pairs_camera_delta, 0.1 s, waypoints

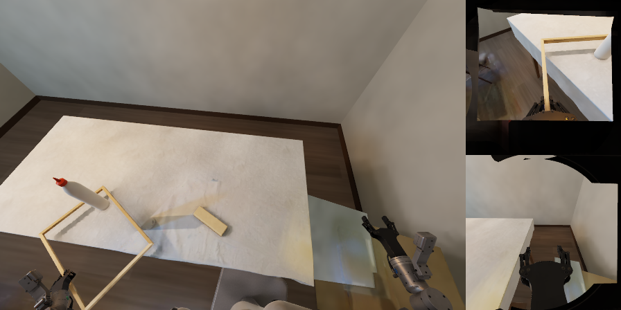R 545 247 703, -1 -67 75, 100 2 3, 72. L -698 494 758, -59 -8 80, 64 -64 42, 12. Camera 942, -1 -55 -84

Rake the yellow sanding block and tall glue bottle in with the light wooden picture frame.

L: position x=+15 y=-77 z=-28 rotation rx=+4.7 ry=-2.2 rz=+1.8 grip=-12
